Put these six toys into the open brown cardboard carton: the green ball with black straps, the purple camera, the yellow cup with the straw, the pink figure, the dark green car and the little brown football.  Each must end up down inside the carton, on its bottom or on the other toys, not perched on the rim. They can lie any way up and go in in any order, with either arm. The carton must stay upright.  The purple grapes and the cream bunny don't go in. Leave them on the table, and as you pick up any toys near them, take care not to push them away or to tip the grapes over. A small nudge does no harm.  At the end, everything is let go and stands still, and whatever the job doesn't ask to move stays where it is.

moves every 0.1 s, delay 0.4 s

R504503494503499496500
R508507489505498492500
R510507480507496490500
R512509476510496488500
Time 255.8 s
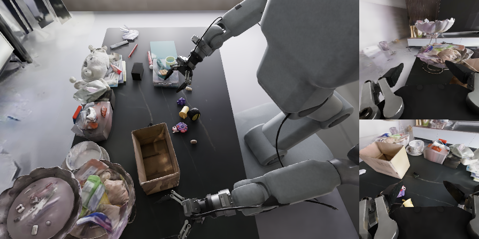C556 R489679419433556452442501582101e615594485 L481678277405527482481498598101e638633310

R513508472510495488494
R512507471510495488494
R512508473511495488493
R511507472510494489500e412487535
R512508473510494489500
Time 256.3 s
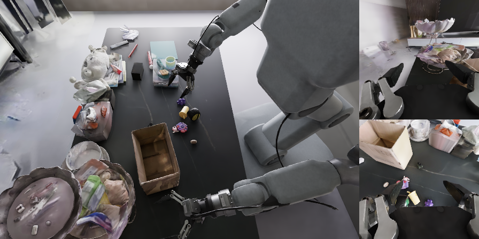C556 R495685413447574459440501580100e607595488 L481678277405527482481498598101e638633310

R516512479512493488500e375467522
R511508485509495493500e419482503
R505505489507495496500
R508506488506497494500
R504505490506497495500e454494488
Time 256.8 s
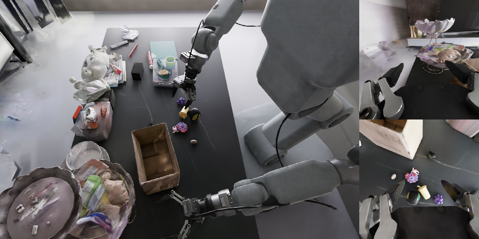C556 R502690401468590472435501576093e574593497 L481678277405527482481498598101e638633310

R502504492505497497500
R501503494504498497500
R501502496
R500502496502499499495
R504504497503499498495e480497491
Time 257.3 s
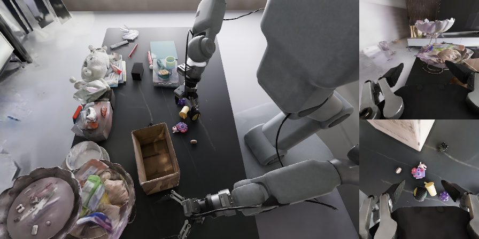C556 R506694395480596481431499572093e544589495 L481678277405527482481498598101e638633310

R504503494503498497500e476497488
R500502496503499498500
R499501498
hold
hold
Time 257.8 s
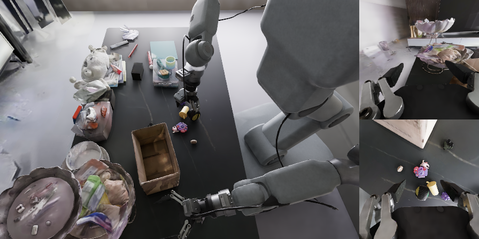C556 R508695393485598486429499571089e534588491 L481678277405527482481498598101e638633310

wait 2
R499516499
R498530497
R501523498
R501524500e488503490
R499528497e485504487
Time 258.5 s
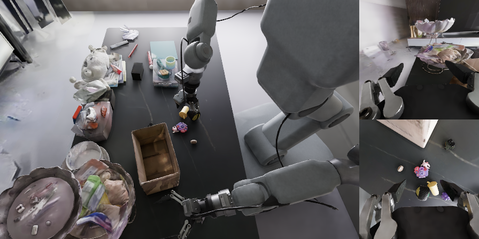C556 R507696392485598487429499570088e530589488 L481678277405527482481498598101e638633310

R499523499
R498519499
R497518498
R498518499e488501490
R500515499e486498490
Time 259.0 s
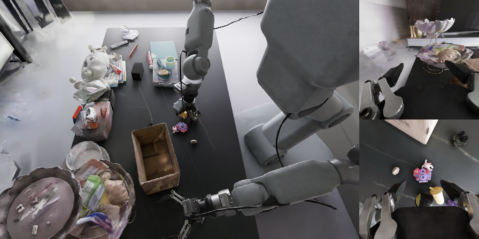C556 R507709390486598487429499570088e527593483 L481678277405527482481498598101e638633310

R499511499
R499508499
R499508499
R499508498e490498493
R500508498e488497492
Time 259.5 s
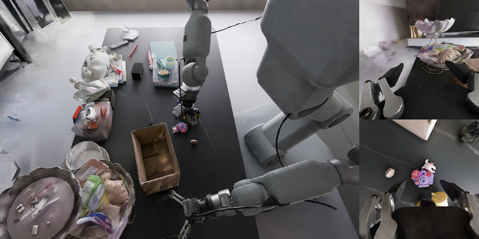C556 R506717390486598488429499570088e523594479 L481678277405527482481498598101e638633310

R499506499
R500503500500499500460
R501502499500499500460
R500501499500500500460e494497496
R500500499500500500460e494497497
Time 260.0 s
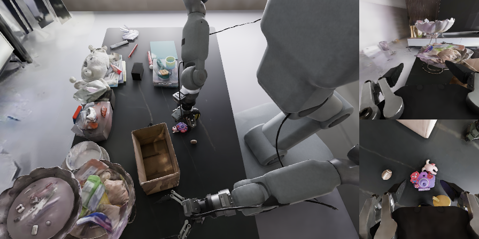C556 R506721389486598488429498570088e520594476 L481678277405527482481498598101e638633310

R500500500500500500460
R500501500500500500460
hold
R502486501
R503471502
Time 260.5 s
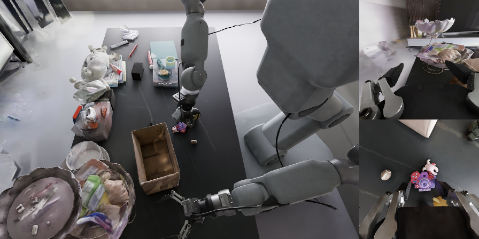C556 R506722389486598488428499570062e518594475 L481678277405527482481498598101e638633310

R502454500
R500444496499501500490
R496443484499502500490
R492446473499503500490
R485453461499503500490e476493481
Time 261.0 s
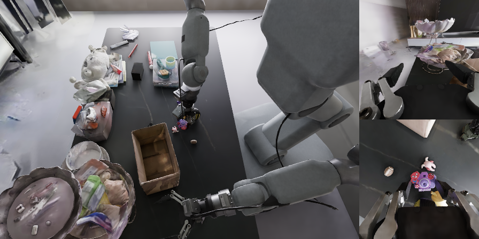C556 R507717391486598489429498570062e519591477 L481678277405527482481498598101e638633310

R481459455499503500490e469496470
R478464453500504501490
R477467455500505500490
R479471458500504500490
R479475464500504501490e472486464
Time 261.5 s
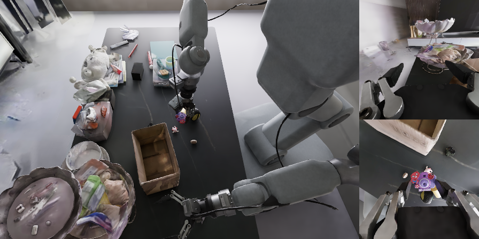C556 R504690381488599491433499574062e514584476 L481678277405527482481498598101e638633310

R488486480e481485479
R492495495
R500501502
hold
hold
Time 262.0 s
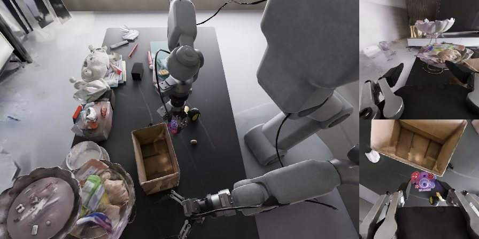C556 R497677362489599492438500579062e501584460 L481678277405527482481498598101e638633310

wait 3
R495500486501503498490
R490500472502507497490
R488499476501506499490
R486501477501506499490e484486470
R486504473502508497490e482484461
R482503466503508498490
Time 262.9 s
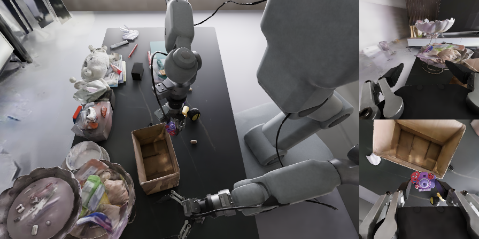C556 R495676357490599494441499581062e498582454 L481678277405527482481498598101e638633310

R486503478502506499490
R489514482501505499490
R490523482501506498490e498505472
R492530479502507497490e500508467
R493520489502505498490
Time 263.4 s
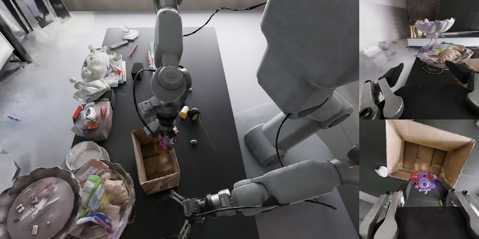C556 R489677343494600498451499587062e491580436 L481678277405527482481498598101e638633310

R496523496501503499490
R499532501
R503539502501502498490
R502528502
R501527502
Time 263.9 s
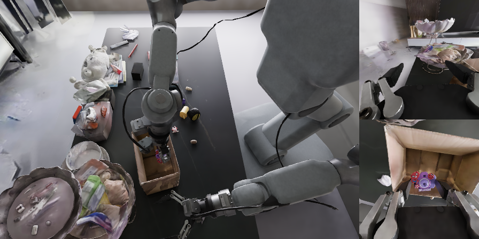C556 R485686335497600500459499591062e491583424 L481678277405527482481498598101e638633310

R501528500
R503529502
R502524502
R501519501
R501513501
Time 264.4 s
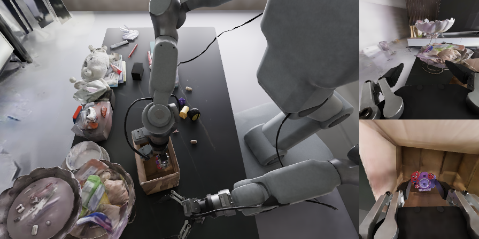C556 R484701335498600500461499592062e494589421 L481678277405527482481498598101e638633310

R502510501
R501510500
R502510500
R502509501
R502509500
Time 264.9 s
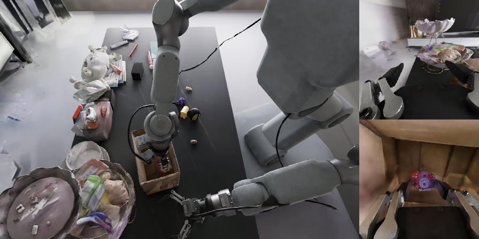C556 R485710335498600501461499592062e496593418 L481678277405527482481498598101e638633310

R502509500
R502506500
R502504501500500500514
R502503500500500500514
R502502500500500500511e498496497
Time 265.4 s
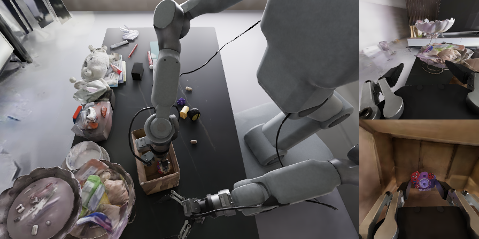C556 R484714335498600500461499592062e497595417 L481678277405527482481498598101e638633310

R502502500e498496497
hold
hold
hold
R501485499
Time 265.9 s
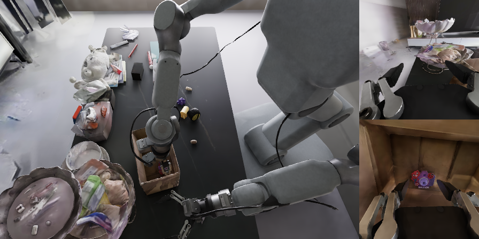C556 R485716335498600501462499592074e497595417 L481678277405527482481498598101e638633310

R501470500
R498453498499496500500
R498444497499492501500
R498441499499488502500
R501442500498485502500
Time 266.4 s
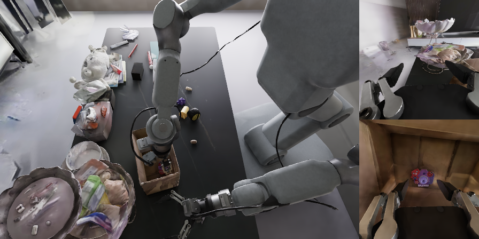C556 R486713336499600501461498592074e496593418 L481678277405527482481498598101e638633310

R502455511498483502500e492474524
R503467519498482502500
R506481526498482501500
R507487528498481501500
R508494533499481501493e495455522
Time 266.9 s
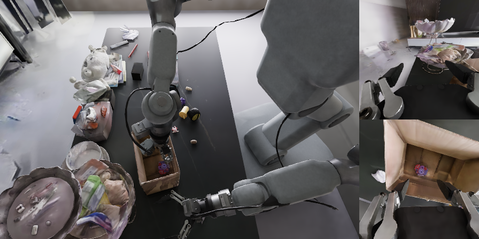C556 R485686337496600499445498583074e490579426 L481678277405527482481498598101e638633310

R507496534499481502493e493442514
R505498539500481503492
R506500540500482502500
R508501539499482500495e505463518
R507500538499482500500e507467520
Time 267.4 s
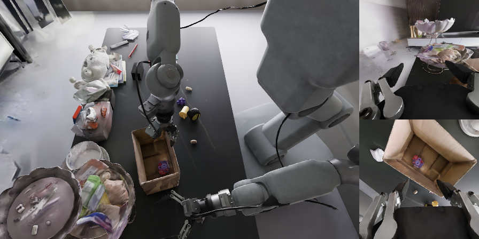C556 R488678349495600493420500560071e489565440 L481678277405527482481498598101e638633310

R505501539499482501500
R508503537499482500500
R509507535499483500495e508480514
R508510533498483500495e505477506
R507517535499482499494
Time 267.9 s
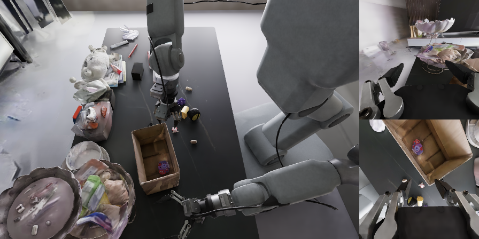C556 R491678367495599488404498528063e490546449 L481678277405527482481498598101e638633310

R506522534500482499500
R503525527500486500500
R502524519499491499500e495502489
R503522514500493499500e494504488
R502518514501493500500
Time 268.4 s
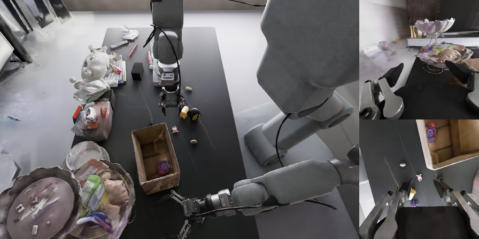C556 R495683382499599483400498494057e493539455 L481678277405527482481498598101e638633310

R503514510500495499500
R502512507500497499500
R501510505500498500500
R502509504500498499500
R501509504501498499500
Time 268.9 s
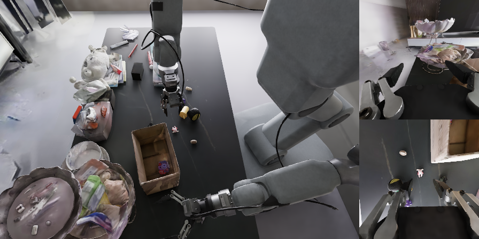C556 R496693389502598482403498477056e492541452 L481678277405527482481498598101e638633310

R500509504
R502508504500498500500
R502506503
R501503503
R500501502
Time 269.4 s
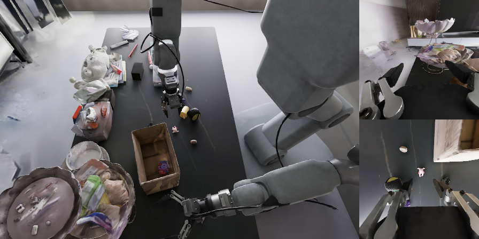C556 R496698391504598482404499473056e491544450 L481678277405527482481498598101e638633310

R500501502
R500501502
R500501502
hold
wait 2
R501515497
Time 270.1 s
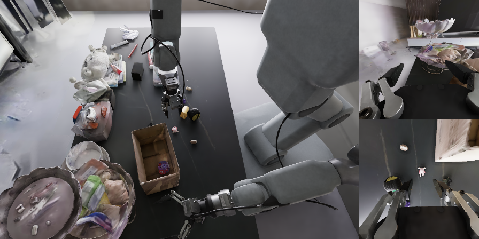C556 R496699391504598482404498471056e490546449 L481678277405527482481498598101e638633310

R501529493
R502533492
R500521495
R500517496
R500517496
R501517496e501518498
R500514497e501516501
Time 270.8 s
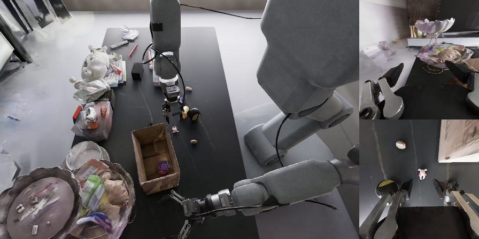C556 R497709390504598482404499471056e489553445 L481678277405527482481498598101e638633310

R500511497
R500508498
R500507498
R500507497
R500507497
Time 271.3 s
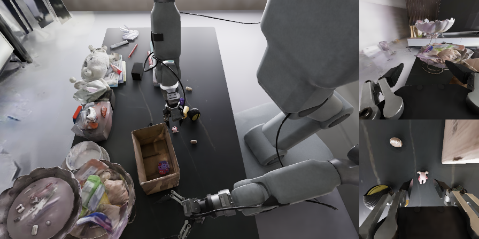C556 R497717388504598482404498471056e488560442 L481678277405527482481498598101e638633310

R499506497
R499503498500500500460
R499501498500500500460
R500500498500500500460
R500500499500501500474
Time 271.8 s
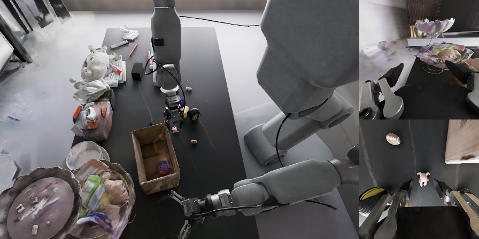C556 R498721388504598482404499471056e488564441 L481678277405527482481498598101e638633310

R500500499500501500475
R500500499500500500475
hold
hold
R500487501
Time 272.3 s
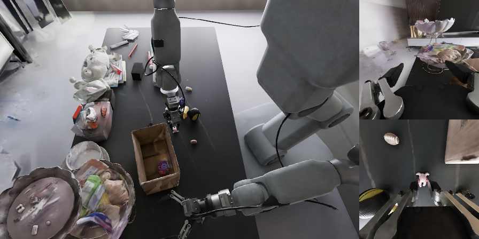C556 R497722387504598482404499471027e488564441 L481678277405527482481498598101e638633310

R500474503
R497458500
R497450498
R496446492e508465526
R496446489e509468525
R495446483
R494446482
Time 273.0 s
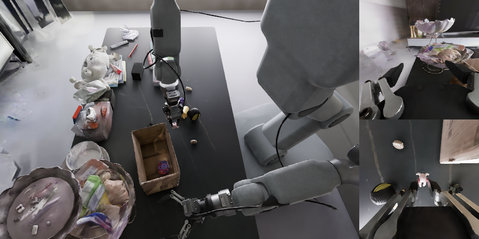C556 R497710388504598483404499471027e489556445 L481678277405527482481498598101e638633310

R495453485
R495460487
R497477493
R498491497
hold
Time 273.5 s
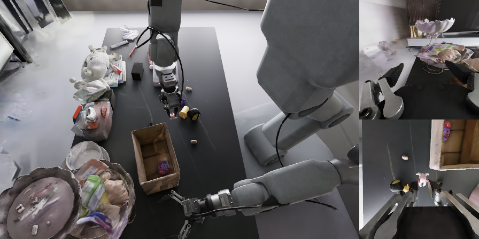C556 R495684383504598483404499471027e492540453 L481678277405527482481498598101e638633310

hold
hold
hold
hold
hold
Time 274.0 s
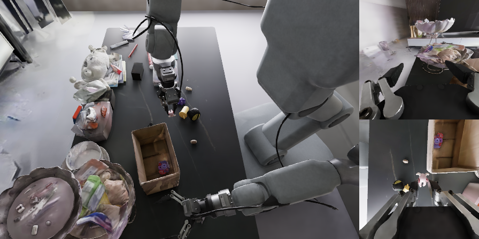C556 R494676380504598482404498471027e494534453 L481678277405527482481498598101e638633310

R491500490501500500490
R483500480503501501490
R475500471504500502490
R475501470505500502490e487494451
R474502471505501503490e490492449
R472506473505500503490
R472509474505500502490
R475510473504501502490
R480519477503501502490e498510456
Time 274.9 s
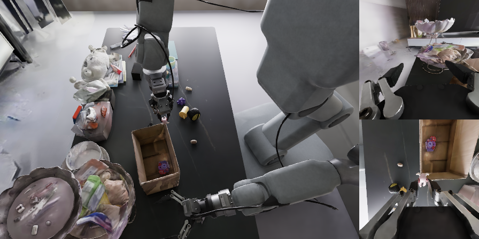C556 R486677369503599489404500472027e489534439 L481678277405527482481498598101e638633310

R485529483502500501490e499516458
R486531490503499502490
R492533496
R498536497
R500538500
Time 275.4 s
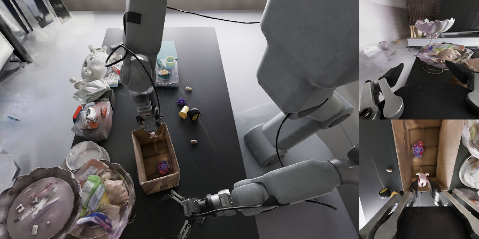C556 R475683357500600496404499473027e487537418 L481678277405527482481498598101e638633310

R500536501
R499531500
R499526500
R499521499
R499518499e501519501
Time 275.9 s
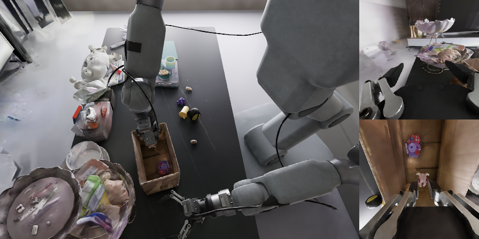C556 R473699355499600498404499473027e486549408 L481678277405527482481498598101e638633310

R500511499e501513503
R501508498
R500508498
R501509499
R502509498
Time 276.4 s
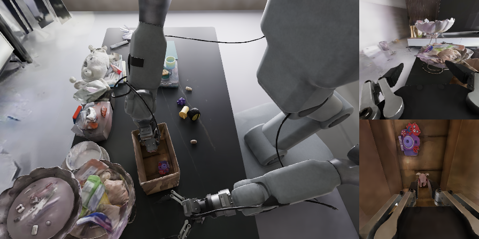C556 R472710356499600499404498472027e487559406 L481678277405527482481498598101e638633310

R501508498
R501508498
R501506499
R501504499500500500514e501507503
R500503499500500500514e500506504
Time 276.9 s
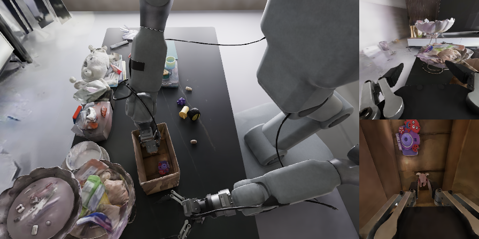C556 R472714356499600498404498473027e487562406 L481678277405527482481498598101e638633310

R501502498500500499511
hold
R500501498
R501501498
R501501498
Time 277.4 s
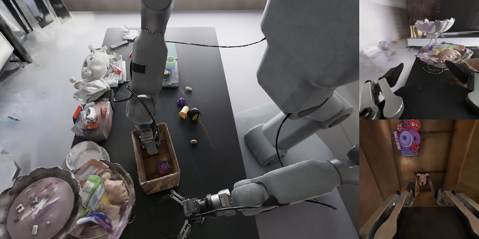C556 R472716356499600499404499473037e488565406 L481678277405527482481498598101e638633310

hold
hold
hold
R500485500
R500470500
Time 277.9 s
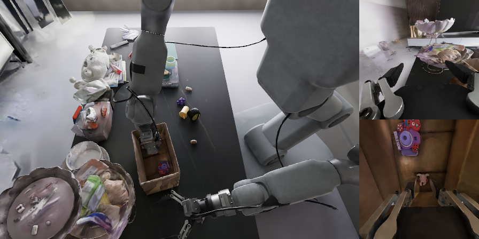C556 R473716355499600499404499472039e488565406 L481678277405527482481498598101e638633310

R498453499
R498444499
R500441500499501500500
R501441502
R499451519497504499506
R497460534495506499506
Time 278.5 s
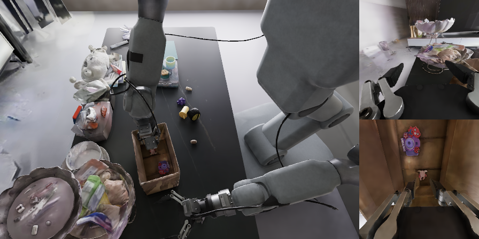C556 R472703356499600499404499473039e486555411 L481678277405527482481498598101e638633310

R497480542496508499512
R499494539496507499509e506483531
R500501537496507499506e506487526
R498500527499504500500
R499508523498504500506
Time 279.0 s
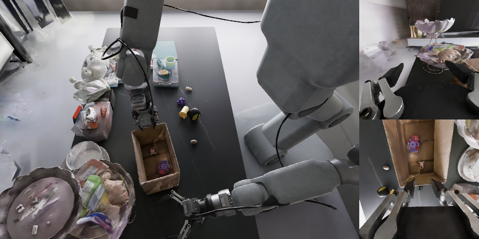C556 R471680364500600494402498480045e487536426 L481678277405527482481498598101e638633310

R498515524497505500506
R498521536497508499500e503510523
R500514523498505499500
R499516518499504499505
R498520514498504500505
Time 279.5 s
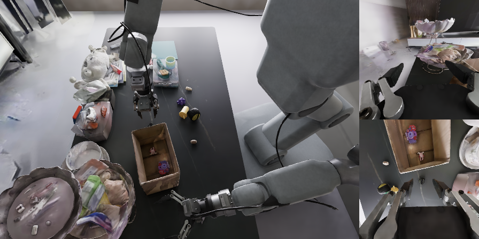C556 R470681378499599488401498489055e489533439 L481678277405527482481498598101e638633310

R499522518499504500500
R500518516499503500500
R499513511
R500509509500502500500
R500508506e501508507
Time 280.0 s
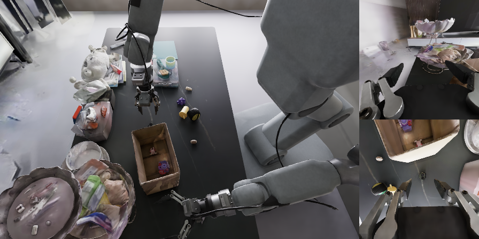C556 R469690388499599484400498497062e490538446 L481678277405527482481498598101e638633310

R499508506499502500500
R500508505
R499507504
R499506503499501500500
R499506504
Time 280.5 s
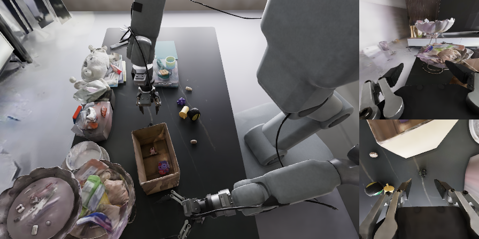C556 R469695392498598483400498500062e490542448 L481678277405527482481498598101e638633310

R500505504
R499502502
R499501501
hold
hold
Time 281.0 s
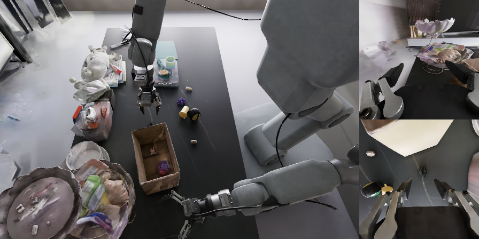C556 R469699394498598481400499502062e490545450 L481678277405527482481498598101e638633310

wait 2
R498514497
R497529494500498500500
R497534494500497499500
R498522497
R497518498
R499517496
